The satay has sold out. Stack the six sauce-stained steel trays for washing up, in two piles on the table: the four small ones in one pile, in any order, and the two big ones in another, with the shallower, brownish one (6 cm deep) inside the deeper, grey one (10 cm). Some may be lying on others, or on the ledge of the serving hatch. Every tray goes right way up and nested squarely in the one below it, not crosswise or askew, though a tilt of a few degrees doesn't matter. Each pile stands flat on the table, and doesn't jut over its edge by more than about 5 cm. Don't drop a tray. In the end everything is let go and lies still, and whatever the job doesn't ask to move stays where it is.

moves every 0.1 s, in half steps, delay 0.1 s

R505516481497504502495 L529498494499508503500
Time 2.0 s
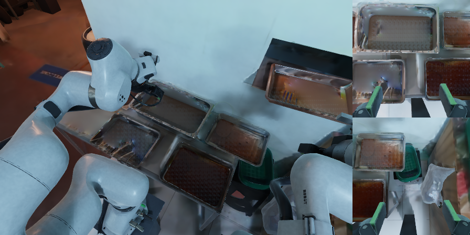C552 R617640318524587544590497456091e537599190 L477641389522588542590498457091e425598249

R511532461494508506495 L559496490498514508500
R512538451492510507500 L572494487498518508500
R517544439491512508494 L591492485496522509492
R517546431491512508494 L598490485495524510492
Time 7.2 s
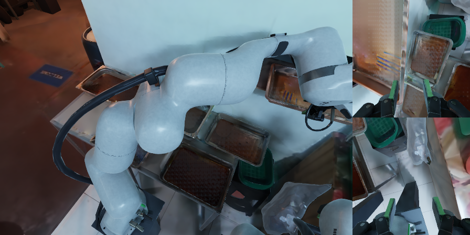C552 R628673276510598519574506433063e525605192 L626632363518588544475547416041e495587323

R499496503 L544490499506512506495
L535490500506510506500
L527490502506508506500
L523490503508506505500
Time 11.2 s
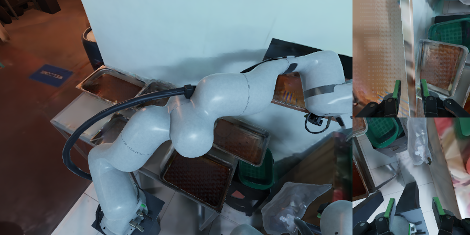C552 R628673276510598519574506433063e526606190 L642652374518587546465550420025e511603328

L498504501500500496475
L495500499501498497485
L493498497500498500489
L493498497500498500489
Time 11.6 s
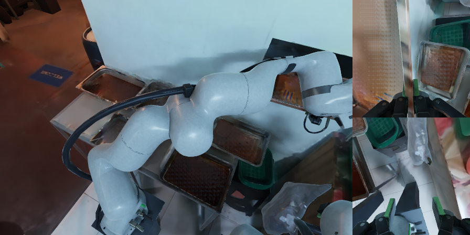C552 R628673276510598519574506433063e526606190 L642653375520586546465550421011e510603328

L493498497500498500489
L493498497
L493498497
L496498498
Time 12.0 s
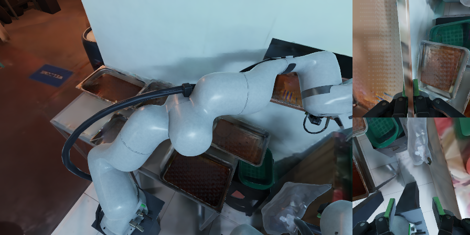C552 R628673276510598519574506433063e526606190 L641653375519586547466550421011e510602328

hold
L500490500503500498490
L501480502507500496490
L501464502513500495490
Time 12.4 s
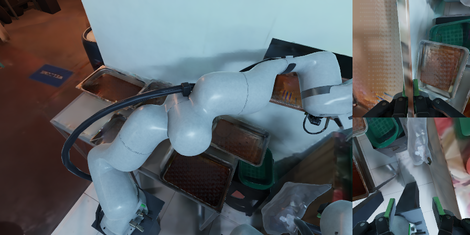C552 R628673276510598519574506433063e526606190 L641653374519586547467551421011e509601328

L502448503516500492490
L502450503515500493490
L504458502511502496490
L506464506510502497490
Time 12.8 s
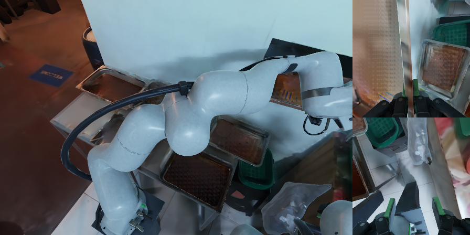C552 R628673276510598519574506433063e526606190 L640650374520584550468554422011e508600327

L509468507510502497490
L510468508508502498490
L510468508507502496490
L511470507507502496490
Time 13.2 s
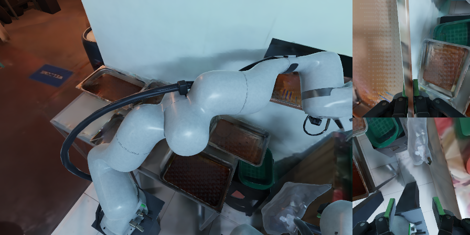C552 R628673276510598519574506433063e526606190 L640648374521583552468556423011e507599327

L509476507505502497490
L507486503
L505494501
L505500501
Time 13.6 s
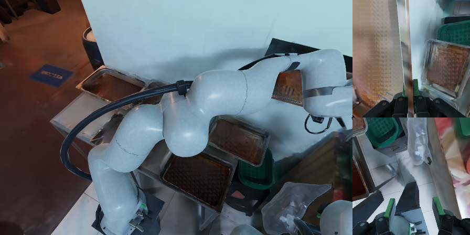C552 R628673276510598519574506433063e526606190 L641646374522582553469558425011e507598326

L505504501
L505504501
L505504501
L504504500
L504506500
L504506500
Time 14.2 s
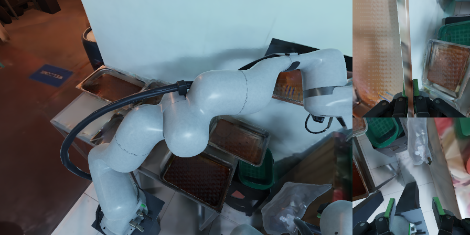C552 R628673276510598519574506433063e526606190 L641646375522582554469558425011e507599326

L502504499
hold
hold
hold
